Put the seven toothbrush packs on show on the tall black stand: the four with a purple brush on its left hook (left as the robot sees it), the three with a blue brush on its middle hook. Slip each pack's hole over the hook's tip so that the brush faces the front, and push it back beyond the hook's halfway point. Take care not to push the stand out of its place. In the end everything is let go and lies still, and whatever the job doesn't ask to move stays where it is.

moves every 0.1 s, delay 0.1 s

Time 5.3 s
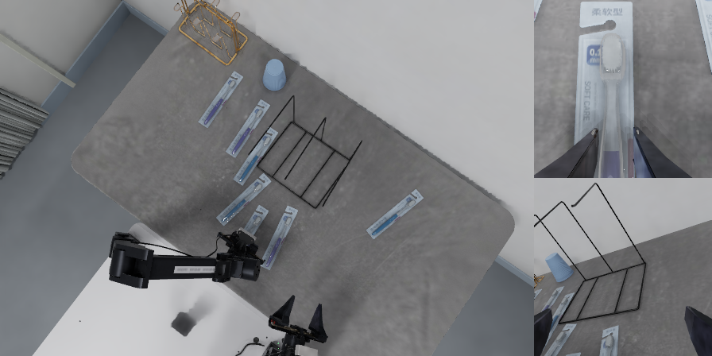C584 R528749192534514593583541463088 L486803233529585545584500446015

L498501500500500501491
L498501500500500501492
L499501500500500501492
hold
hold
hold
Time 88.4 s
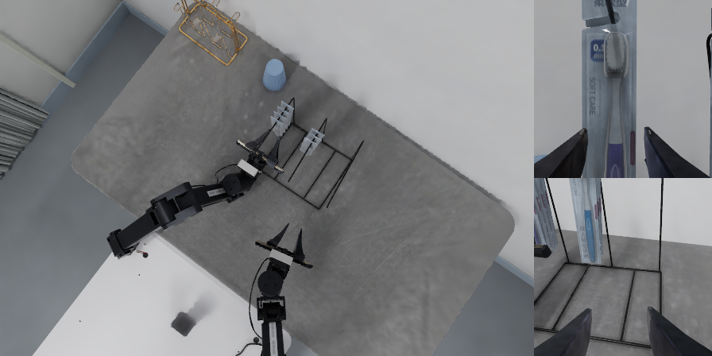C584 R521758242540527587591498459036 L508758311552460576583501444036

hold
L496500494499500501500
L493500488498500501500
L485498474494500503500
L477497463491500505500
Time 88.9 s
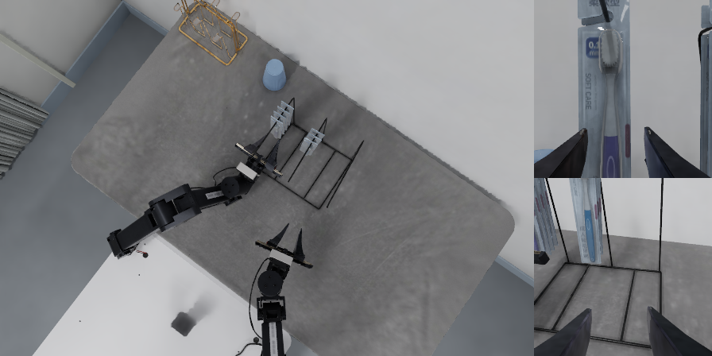C584 R521758242540527587591498459036 L505759305555465576582503443036

L469495452488501506500
L463498446486501507500
L462498446488500506500
L463499449490499505500
L468500460492499504500
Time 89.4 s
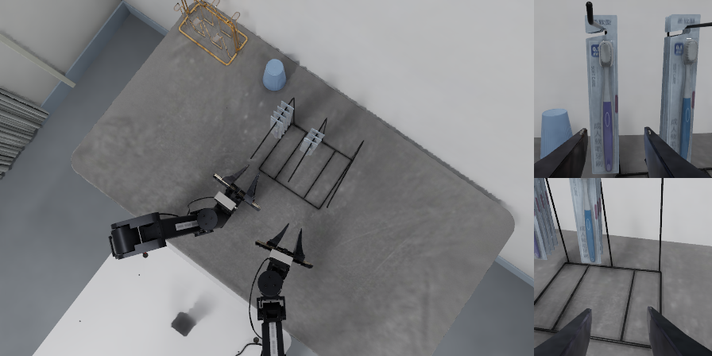C584 R521758242540527587591498459036 L489757279560486579580502440036

L473499469493499502500
L481500480495498501500
L487500488497498501500
L493500496
L496499500
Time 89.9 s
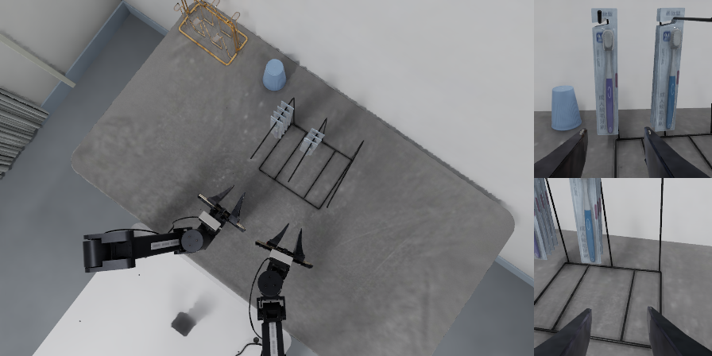C584 R521758242540527587591498459036 L481757269560493580580502440036

L497498501
L498498501
L498498501
L498498501
L498498500
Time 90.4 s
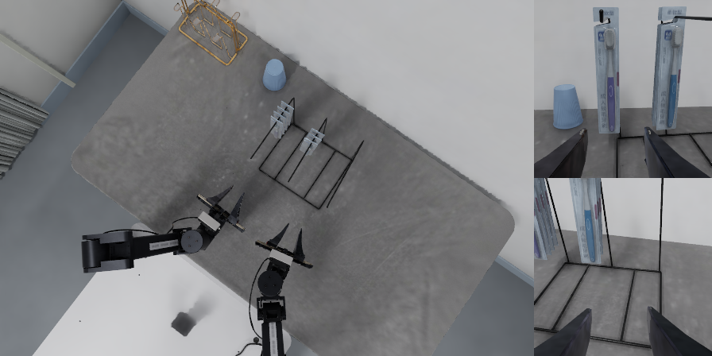C584 R521758242540527587591498459036 L481757269560494580580501440036

hold
hold
hold
hold
hold
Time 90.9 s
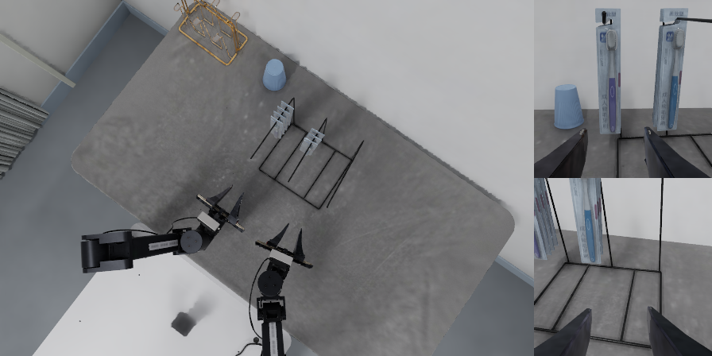C584 R521758242540527587591498459036 L480757269559493580580501440036

hold
hold
hold
hold
hold
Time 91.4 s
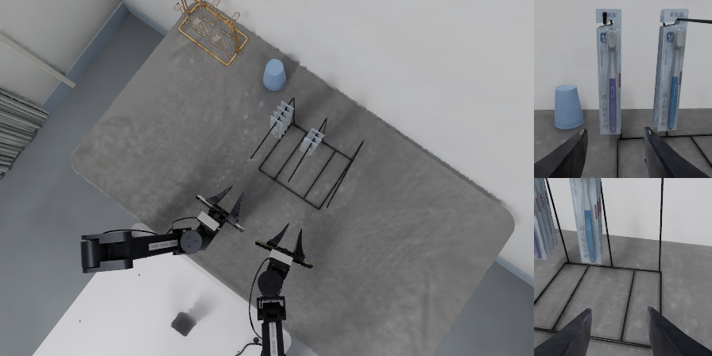C584 R521758242540527587591498459036 L480757269559493580580501440036

hold
hold
hold
hold
hold
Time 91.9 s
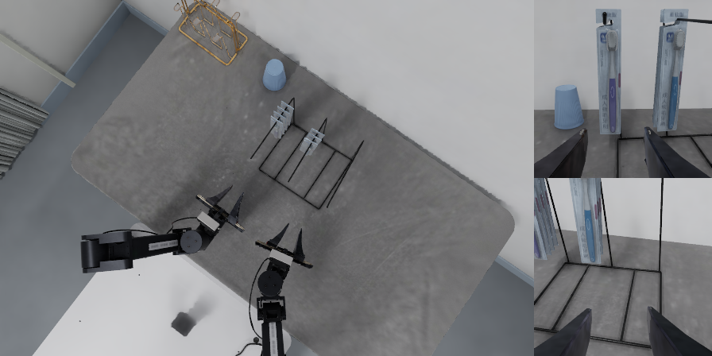C584 R521758242540527587591498459036 L480757269559493580580501440036

done
